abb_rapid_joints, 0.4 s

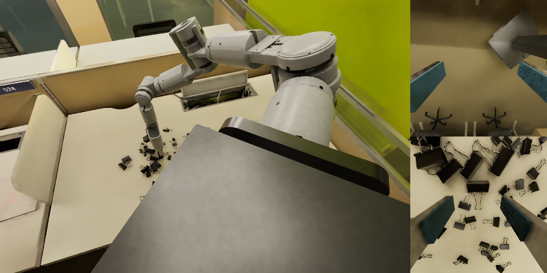R joints -25 65 -8 -42 88 60 -27, 479 -428 73, 0 1 -100, 72 -69 0, 61. L joints -142 -67 123 -107 -64 131 -15, 414 411 400, -4 -5 -100, -66 -75 6, 94. Torso joints 425. Base. Head -63 52. Camera 28 -58 861, 29 -53 -80, -89 -45 -2
T_ROB_R: MoveAbsJ [-25.1,65.0,-7.9,-41.9,88.1,60.4,-27.4], vmax, fine, tool0;
T_ROB_R: g_MoveTo 60.6;
T_ROB_L: MoveAbsJ [-142.5,-66.6,123.4,-107.4,-63.8,131.1,-15.4], vmax, fine, tool0;
T_ROB_L: g_MoveTo 94.0;
Set_torso [424.6];
Set_base [0.0,0.0,0.0];
Set_head [-63.1,51.9];

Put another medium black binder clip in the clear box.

T_ROB_R: MoveAbsJ [-25.6,65.2,-7.5,-40.5,88.2,60.3,-27.7], vmax, fine, tool0;
T_ROB_R: g_MoveTo 52.0;
Set_head [-63.0,51.9];
